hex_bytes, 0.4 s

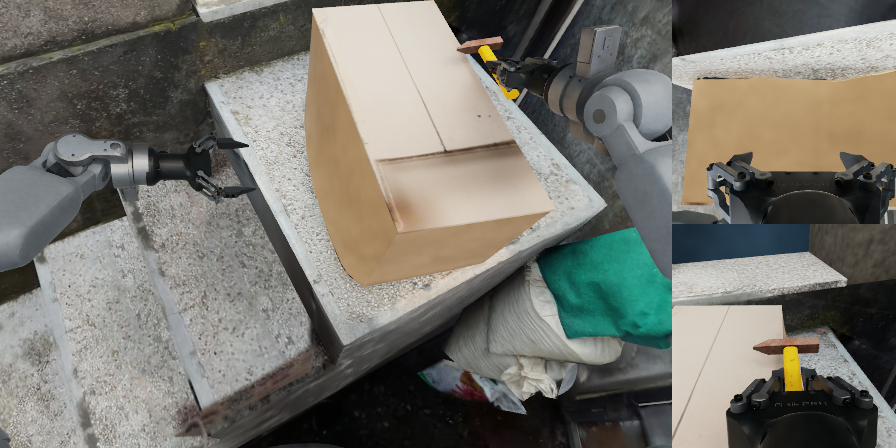R 329 534 629, -24 50 83, 96 1 28, 20. L -112 706 496, 95 24 21, -21 -1 98, 102. Camera 1103, 7 88 47, 100 -7 0

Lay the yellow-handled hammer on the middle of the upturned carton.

8252FD8699997ED702FFF800800800800800800009
